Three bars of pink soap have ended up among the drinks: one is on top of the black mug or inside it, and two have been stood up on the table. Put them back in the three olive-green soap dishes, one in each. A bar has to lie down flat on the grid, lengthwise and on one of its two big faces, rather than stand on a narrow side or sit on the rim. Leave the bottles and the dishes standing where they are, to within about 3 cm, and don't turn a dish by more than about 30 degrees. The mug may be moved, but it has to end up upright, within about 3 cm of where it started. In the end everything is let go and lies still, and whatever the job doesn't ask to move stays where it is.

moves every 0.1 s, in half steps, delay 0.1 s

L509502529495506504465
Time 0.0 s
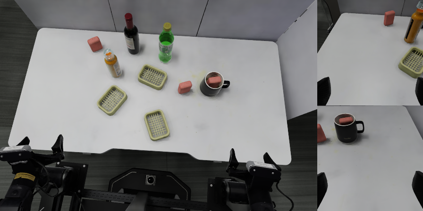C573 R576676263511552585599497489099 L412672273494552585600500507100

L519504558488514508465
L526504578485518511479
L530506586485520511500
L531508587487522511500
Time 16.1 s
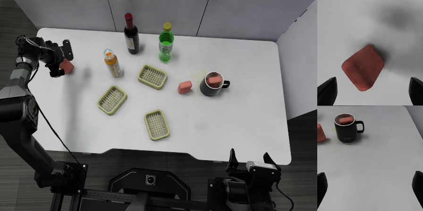C573 R576676263511552585599497489099 L399708357492597524519525405084

L508488498496540537500
L507492497494538538500
L507492497494538538500
L505492497493538537500
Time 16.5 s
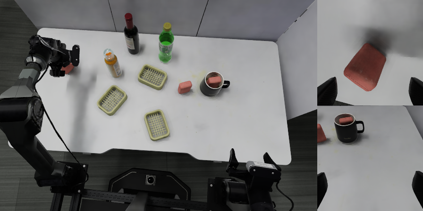C573 R576676263511552585599497489099 L400707357481595524496524403084

L506494499493540537500
L506494499493540537500
L506496499493540537500
L507496501495540536500
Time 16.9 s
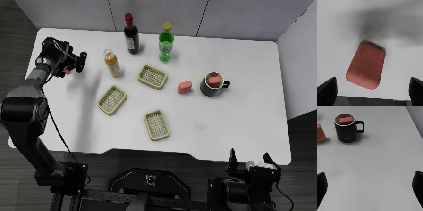C573 R576676263511552585599497489099 L402707356468592524472516405084

L509494505495542536500
L510492506495542536500
L509492509495542536500
L506492508499530525500
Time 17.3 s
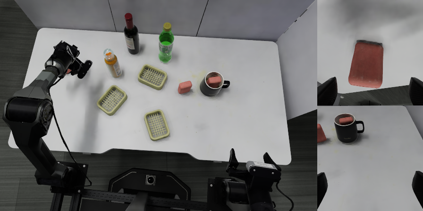C573 R576676263511552585599497489099 L403708356458586528451504413084

L505492506502518514500
L503492505503510507500
L503492505502506504500
L504492505504506503500
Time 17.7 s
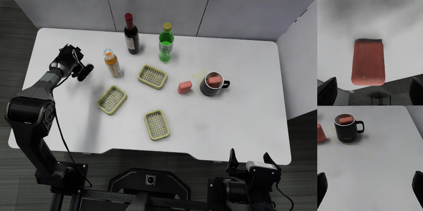C573 R576676263511552585599497489099 L403708356454583530444499417084

L504492505504506503500
L504492505504504503500
L504492505504506503500
L504492505504506503500
L504492505504506503500
L504492505
L504492503
L504492503
L502494504
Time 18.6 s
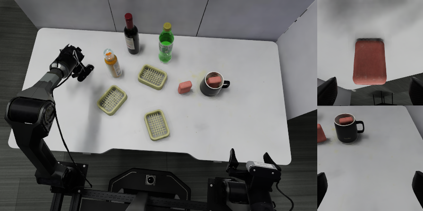C573 R576676263511552585599497489099 L403707357454583532442499419084

L501496502
L501496502
L501496502
L501496502
L501496502
L500496500
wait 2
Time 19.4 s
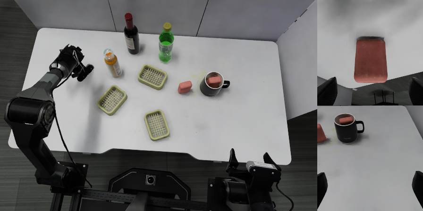C573 R576676263511552585599497489099 L403707357454582533441499419084

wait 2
L491520509500498500500
L484538517
L479548521498496501500
L476550520
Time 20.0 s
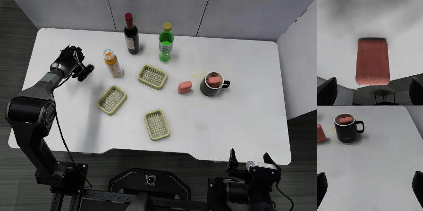C573 R576676263511552585599497489099 L403709358454582533441499419084

L481532516
L483524515
L485522514
L484524512
